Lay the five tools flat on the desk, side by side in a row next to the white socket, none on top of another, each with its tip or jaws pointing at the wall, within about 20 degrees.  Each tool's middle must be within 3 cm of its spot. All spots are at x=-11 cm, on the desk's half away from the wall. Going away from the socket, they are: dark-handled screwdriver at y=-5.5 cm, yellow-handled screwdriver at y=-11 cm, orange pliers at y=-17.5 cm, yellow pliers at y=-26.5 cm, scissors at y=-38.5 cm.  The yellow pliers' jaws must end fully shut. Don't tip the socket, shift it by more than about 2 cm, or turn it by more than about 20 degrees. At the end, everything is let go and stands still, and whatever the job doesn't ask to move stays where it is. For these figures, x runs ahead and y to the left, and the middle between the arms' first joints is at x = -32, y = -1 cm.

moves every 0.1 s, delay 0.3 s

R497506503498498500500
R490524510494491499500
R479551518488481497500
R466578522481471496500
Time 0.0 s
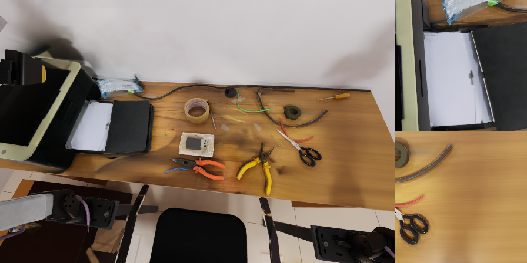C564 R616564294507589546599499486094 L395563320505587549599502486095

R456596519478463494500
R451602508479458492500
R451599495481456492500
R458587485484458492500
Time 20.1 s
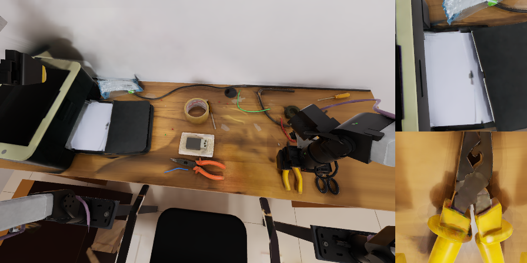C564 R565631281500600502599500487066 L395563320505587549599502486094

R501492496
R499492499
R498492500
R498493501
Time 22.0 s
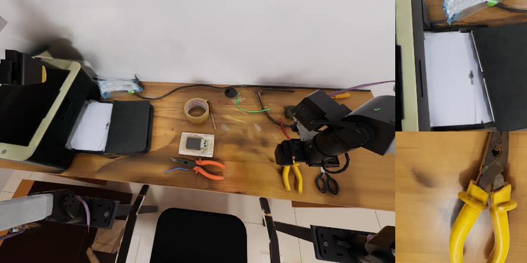C564 R560621283499600502600502499077 L395563320505587549599502486094

R421508493498438497500
R422512485498439496500
R430516478498442495500
R441518475498449495500
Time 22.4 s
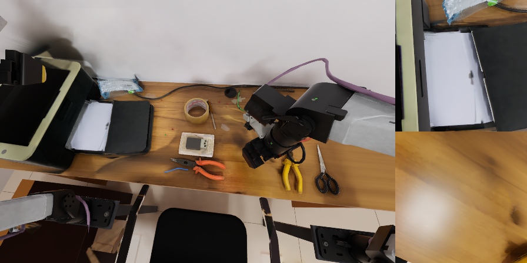C564 R534618287497600503586501551077 L395563320505587549599502486094

R457518477498458495500
R475517483498470495500
R491515491498482495500
R500513496498491495500
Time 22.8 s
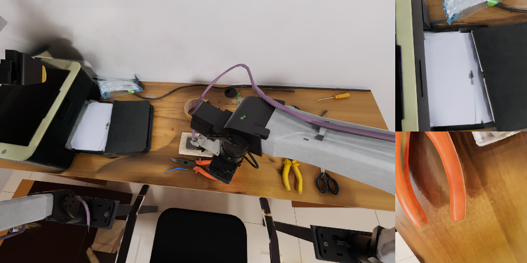C564 R509620281496600502545500589077 L395563320505587549599502486094

R504513499498496496500
R503513499498498496500
R503513499498498496500
R503513500498499496500
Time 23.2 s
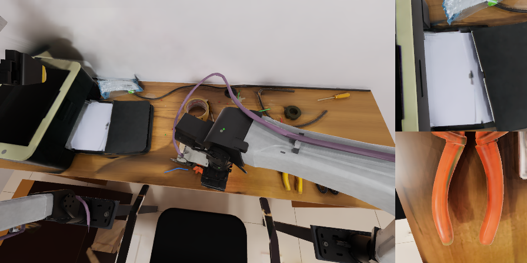C564 R504621277497600501527500596077 L395563320505587549599502486094

R502512500499499497500
R501507500
R500502501
hold
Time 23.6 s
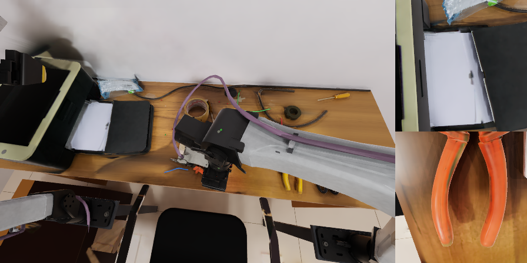C564 R504623277499600500525500597077 L395563320505587549599502486094

hold
R496515504500502500500
R492529507500503500500
R492531507500504500500
R495535505500503500500
R498533503501503501500
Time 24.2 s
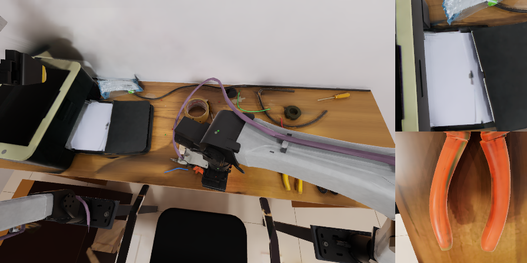C564 R504625277501600499525500597077 L395563320505587549599502486094

R500530502501503501500
R499529503500503501500
R498521503
R499514503
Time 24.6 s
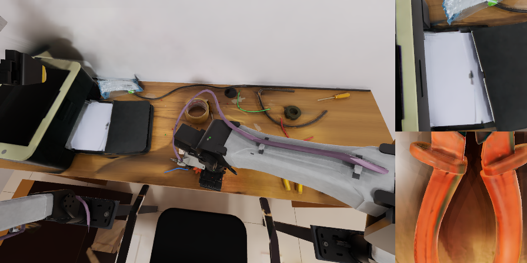C564 R503635278501600499526500597077 L395563320505587549599502486094

R500506502
R500503502
R500503502500502501460
R500503502500502501460
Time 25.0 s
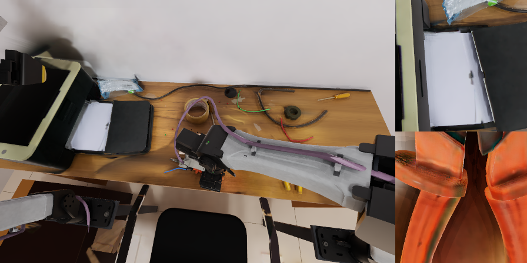C564 R503640278502600499526501597077 L395563320505587549599502486094

R501503501500502501460
R501503501500502501460
R501503501500502501460
R502503501500502500460
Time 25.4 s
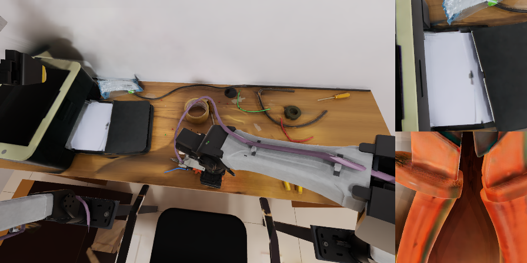C564 R503640278502600500526500597058 L395563320505587549599502486094

R502483501
R502464501
R501452501
R498444502
R498453502502502503490
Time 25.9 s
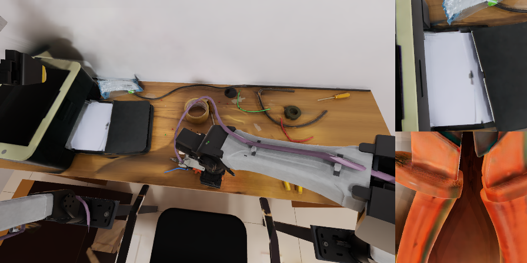C564 R503639278502600499526500597058 L395563320505587549599502486094

R500464500501501503490
R501472499501501503490
R499475500502501504490
R497475502502501505490
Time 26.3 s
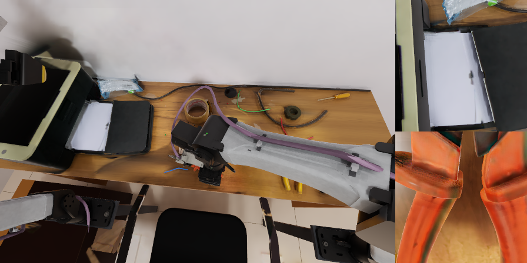C564 R503632279503600498527501596058 L395563320505587549599502486094

R496475503503501505490
R496477503503501505490
R496483503502501504490
R497492502
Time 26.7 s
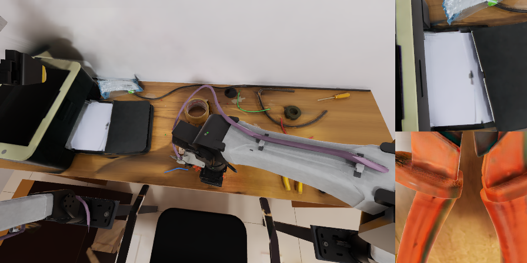C564 R504630278504600498527501596058 L395563320505587549599502486094

hold
R501504499
R500505499
R500505499
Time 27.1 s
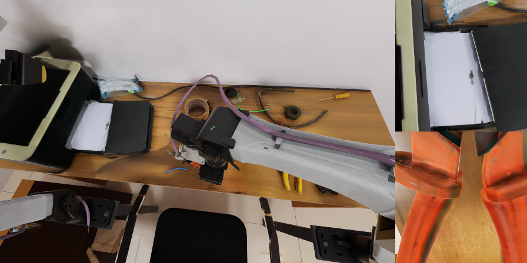C564 R502624279500600501528500596058 L395563320505587549599502486094

R500504499
R500504499
R500504499
R500504499
R500504499
R500504499
R501504499
R501504499
R501504499
R501504499
R501503499
R501504499
R501503499
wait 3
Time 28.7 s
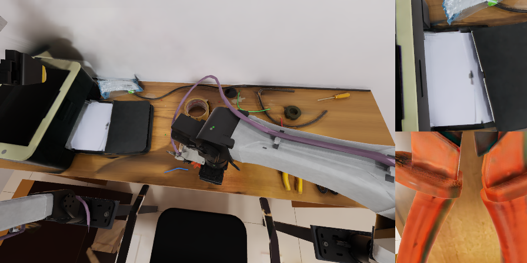C564 R503624279500600500528500596058 L395563320505587549599502486094

R501500499500523500490
R501500499500547500490
R500500500500566500490
R499499501500576500490
R514498498501564500490
R529498495501549500490
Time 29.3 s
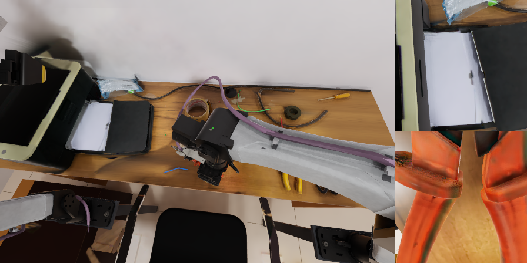C564 R503625279501600499550500587058 L395563320505587549599502486094

R529495496502531500490
R529483500504525503490
R525476504507522507490
R521478503507517507490
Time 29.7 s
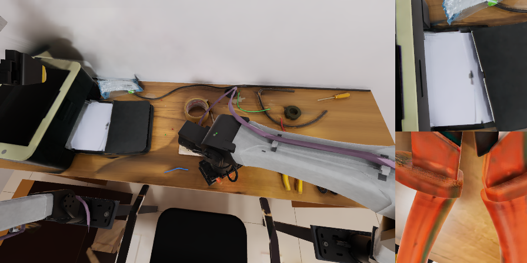C564 R509630275506600495589497546058 L395563320505587549599502486094

R527482501506518505490
R528485501506518505490
R525488501505515504490
R528487501505516503490
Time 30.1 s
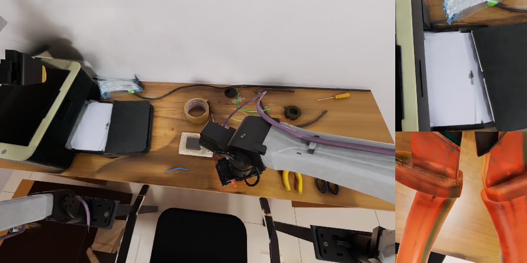C564 R520628274505600495596497526058 L395563320505587549599502486094

R529489501506518504490
R525490500506515503490
R528497500505517502490
R526505502506518503490
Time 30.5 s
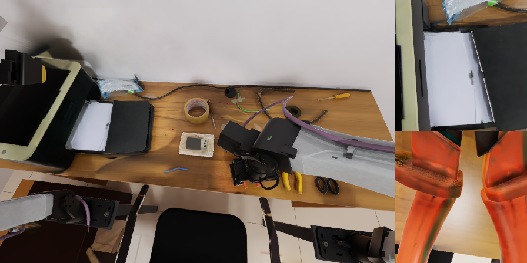C564 R529628272503600495599498511058 L395563320505587549599502486094

R521506502505514502490
R511514505505509502490
R497521509506504503490
R495525510506502504490
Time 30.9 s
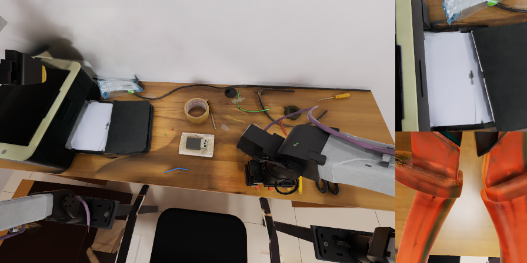C564 R540630269503600494600497494058 L395563320505587549599502486094

R496527508505501502490
R497516508505501502490
R496505509505501502490
R498501506503501501515
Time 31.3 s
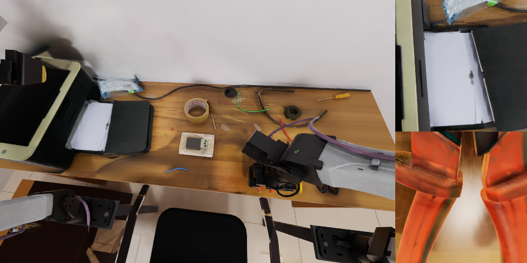C564 R542637269501600495599498489058 L395563320505587549599502486094

R499500504502500500515
R500500504502500500514
R501500503
R502500503
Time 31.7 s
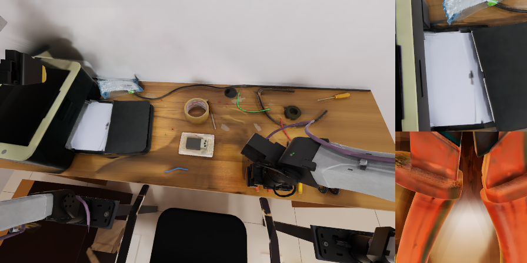C564 R541640270500600498599500488064 L395563320505587549599502486094

R502501503
R502489503
R502478503
R501462503
R500448504
R501452504
R505464501
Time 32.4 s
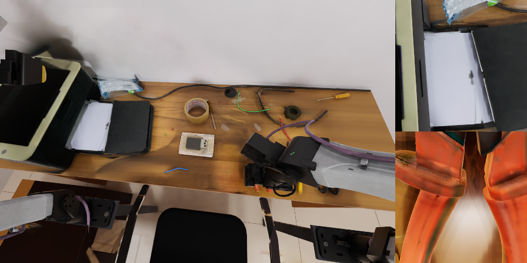C564 R541638270500600497599499488071 L395563320505587549599502486094

R509481497500500497500
R509490497500500496500
R505491500
R503491502
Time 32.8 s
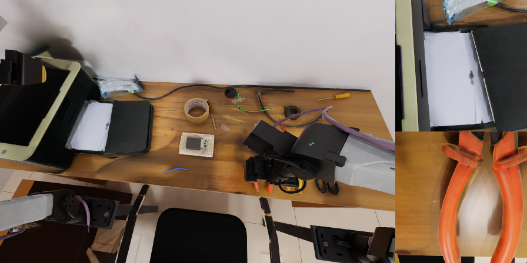C564 R539627271498600499599502488071 L395563320505587549599502486094

R502491503
R501491504
R501491504
R500493504
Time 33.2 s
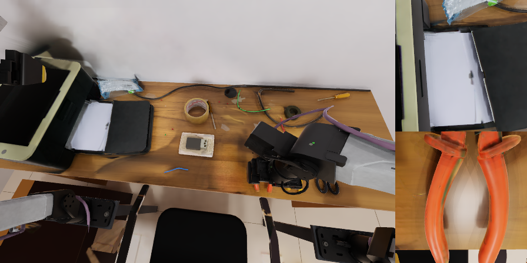C564 R540626270500600497599499488071 L395563320505587549599502486094

R501496502
hold
hold
hold
